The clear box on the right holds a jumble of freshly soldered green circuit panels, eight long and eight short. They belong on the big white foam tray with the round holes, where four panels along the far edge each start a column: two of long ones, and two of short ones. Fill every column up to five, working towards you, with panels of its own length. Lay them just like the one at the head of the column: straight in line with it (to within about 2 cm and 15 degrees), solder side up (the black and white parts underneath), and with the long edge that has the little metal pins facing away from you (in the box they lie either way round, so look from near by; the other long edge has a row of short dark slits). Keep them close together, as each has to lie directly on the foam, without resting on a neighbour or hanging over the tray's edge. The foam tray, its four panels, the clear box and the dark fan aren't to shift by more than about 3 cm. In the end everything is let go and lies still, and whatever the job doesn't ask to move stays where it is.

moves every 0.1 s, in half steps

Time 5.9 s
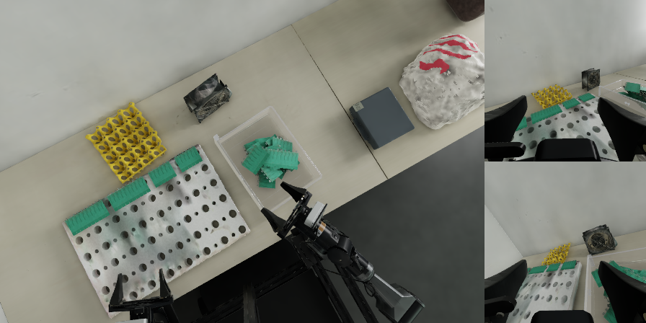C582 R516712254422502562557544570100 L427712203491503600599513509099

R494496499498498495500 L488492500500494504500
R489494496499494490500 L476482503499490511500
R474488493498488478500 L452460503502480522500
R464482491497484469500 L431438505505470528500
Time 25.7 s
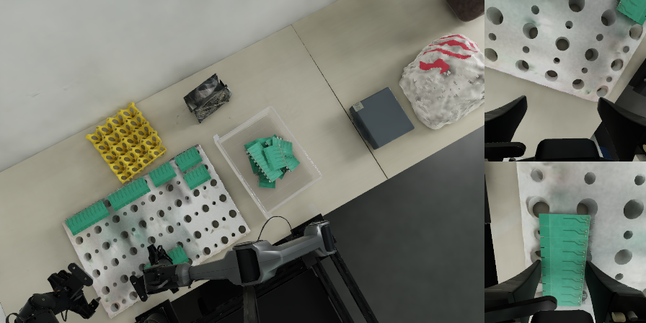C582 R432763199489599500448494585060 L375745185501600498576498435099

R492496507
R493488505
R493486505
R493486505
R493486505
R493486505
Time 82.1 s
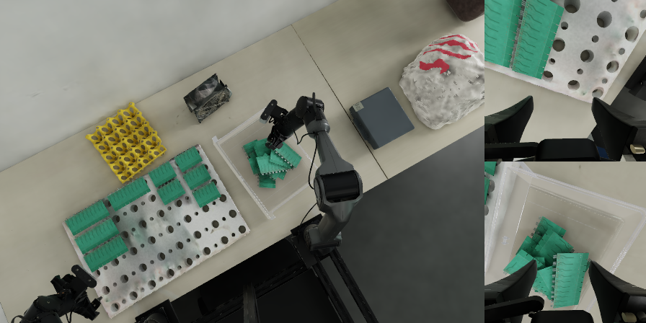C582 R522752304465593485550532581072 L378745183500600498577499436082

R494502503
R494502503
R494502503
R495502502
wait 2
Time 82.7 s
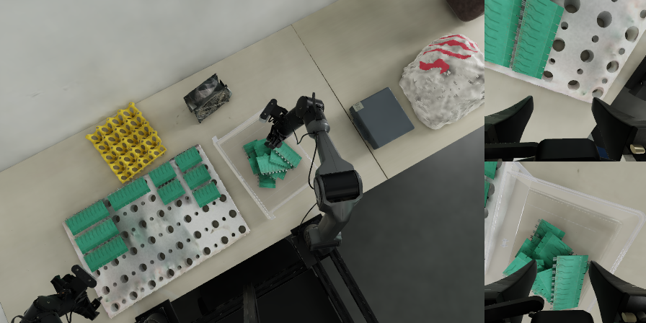C582 R521752305464592486550531581072 L378745183500600498577499436082

hold
hold
hold
hold
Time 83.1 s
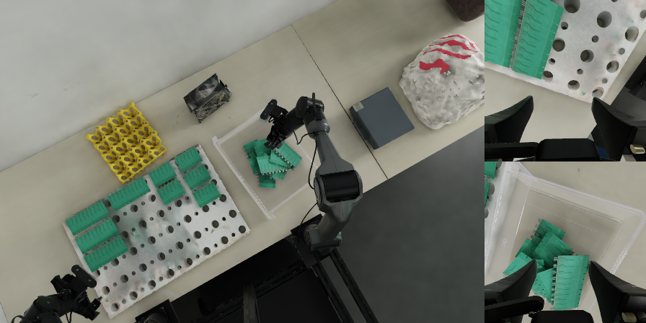C582 R521753305464592486550532580072 L378745183500600498577499436082

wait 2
R504512502498504495500
R508524507497508489500
R508544507497510485500
R507556504497510485500
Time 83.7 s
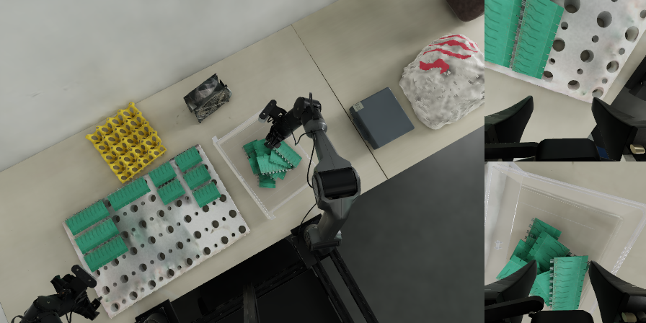C582 R521757305468594486555531578072 L378745183500600498577499436082

R503554499500506488500
R499548497500504491500
R499532497501502494500
R501520498
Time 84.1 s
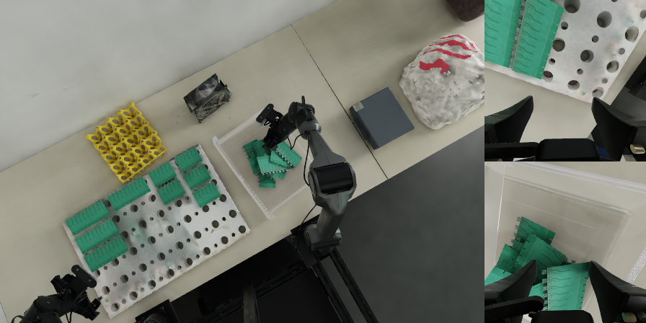C582 R521764305471595486557529577072 L378745183500600498577499436082

R503510499
R504506500
R504504500
R504504500
R505504498
R505504498
R504502500
R504502500
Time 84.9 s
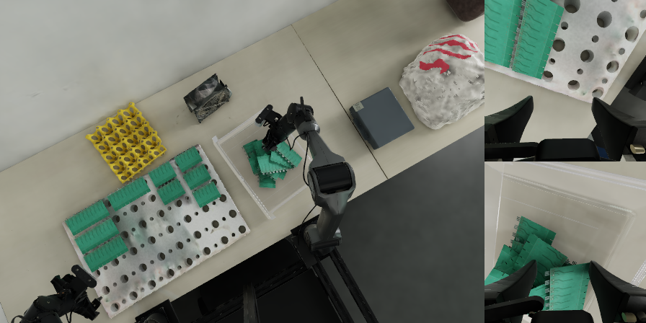C582 R520765304471595486557529577072 L378745183500600498577499436082

hold
hold
R504492502499498497500
R504482502498498495500
R505474507496496486500
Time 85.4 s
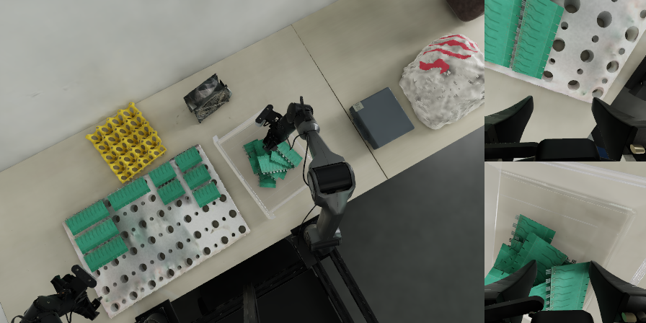C582 R522764305474596485558527577072 L378745183500600498577499436082

R503468511494494481500
R501472510496494482500
R499478506496496486500
R496484503497498494500
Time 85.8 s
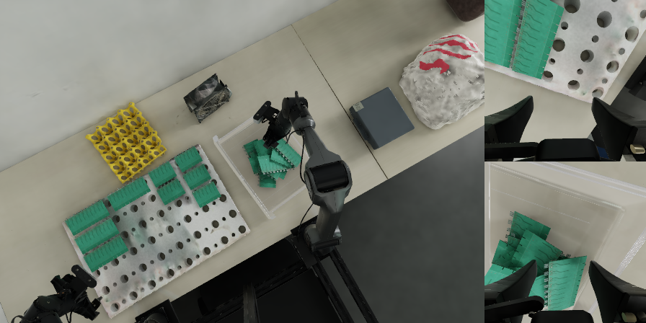C582 R523762306485597483559523577072 L378745183500600498577499436082

R495486502
R493488501
R493488501
R490488501
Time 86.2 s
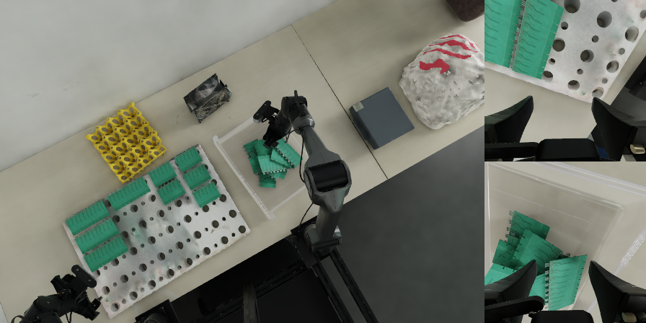C582 R523762306485597482560523577072 L378745183500600498577499436082

R490488501
R493490501
R496494500
R497496501
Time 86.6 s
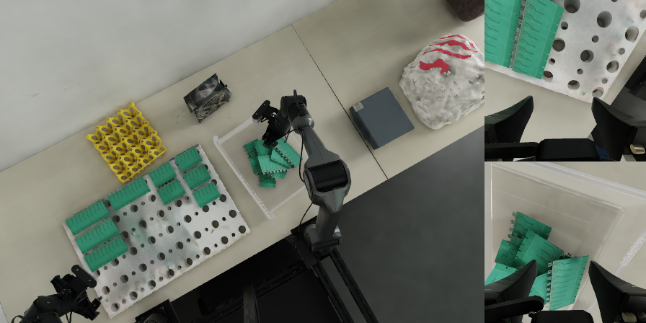C582 R523761306485597482559523577072 L378745183500600498577499436082

R497496501
R497496501
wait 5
R499480502506500501500
R501462503511500504500
R511444513518504505500
R525440521519506503500
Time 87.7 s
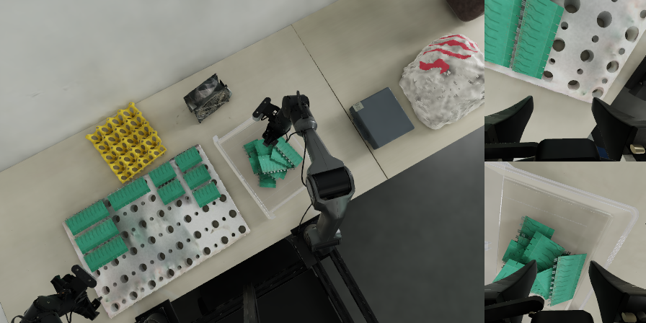C582 R522753308483598489559519579072 L378745183500600498577499436082

R556474547514526492500
R585506574508544482500
R589546574499546477500
R584578560492538477500
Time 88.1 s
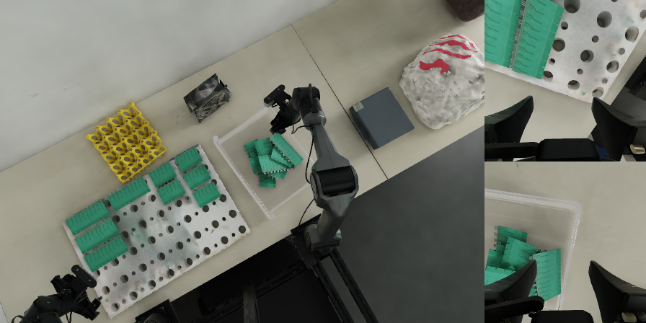C582 R532753318489599496574511566072 L378745183500600498577499436082

R555596533490520485500
R533598516493510492500
R517584507
R512572502
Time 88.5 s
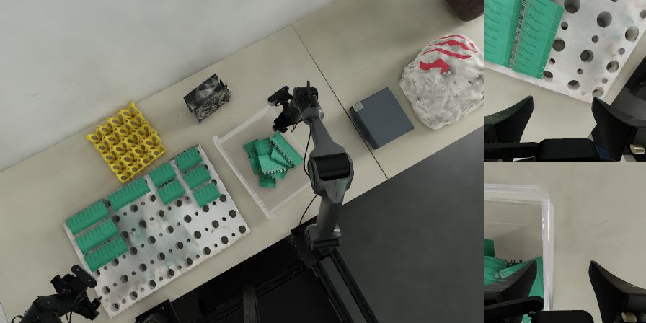C582 R536766321493599493578510561072 L378745183500600498577499436082

R510554499
R511540497
R509528496
R509522496
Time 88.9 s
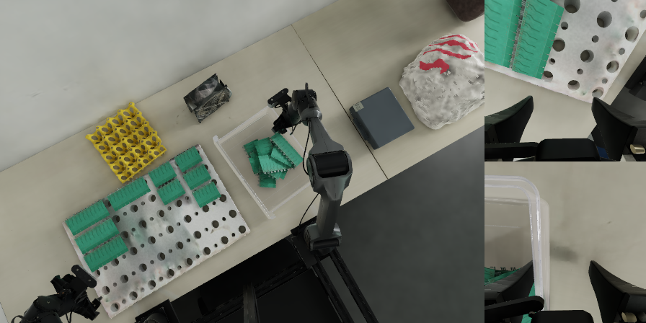C582 R536770321493600493579510561072 L378745183500600498577499436082

R509518496
R509518496
R509518496
R509514496
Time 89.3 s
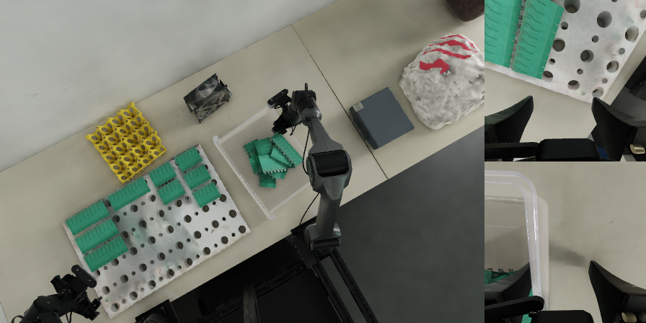C582 R537771320493599493579510561072 L378745183500600498577499436082

R508508498
R507504499
R505502498
hold
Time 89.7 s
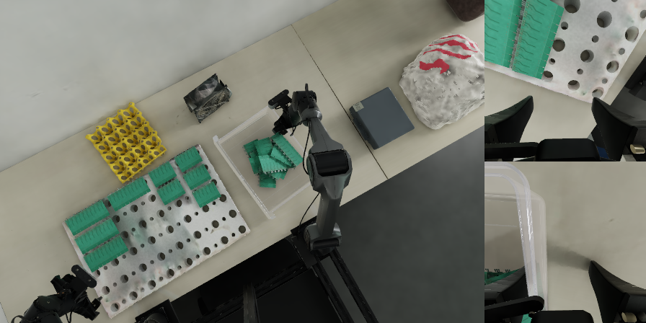C582 R537772320493600493579510560072 L378745183500600498577499436082

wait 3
R494492506
R490486510
R478482520
R469482524
R462488511
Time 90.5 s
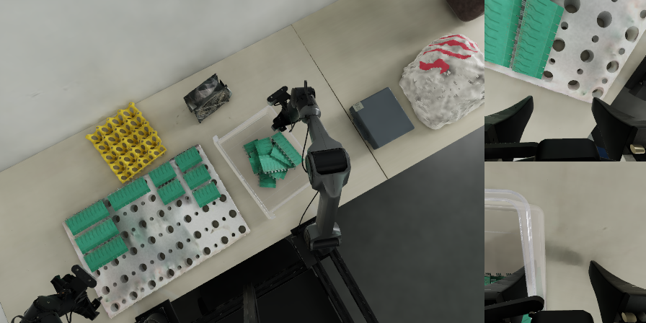C582 R536771323494600493579509561072 L378745183500600498577499436082

R461496497
R474498486
R488498480
R503496474
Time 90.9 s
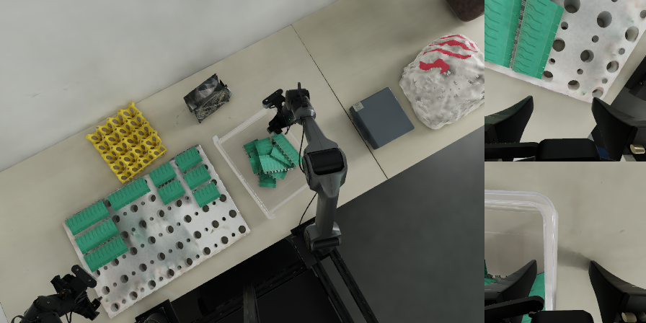C582 R533772320494599491579510561072 L378745183500600498577499436082

R510490478
R516488479
R519490478
R512488486
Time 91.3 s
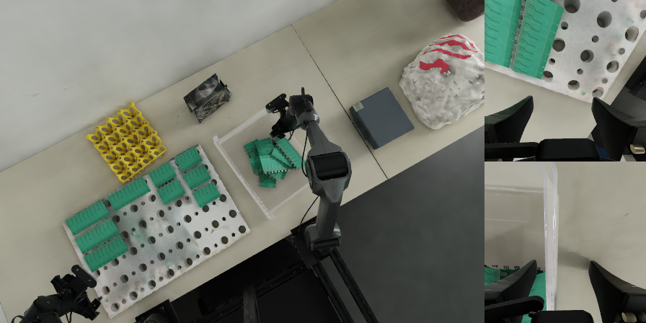C582 R535772317494599492579510560072 L378745183500600498577499436082

R503488495
R497488501
R497490501
R496490503
R497490501
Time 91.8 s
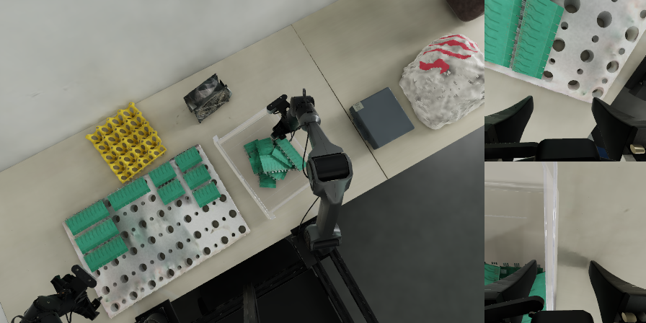C582 R536772316494600492579509561072 L378745183500600498577499436082

R497490501
R499492502
R499496502
hold
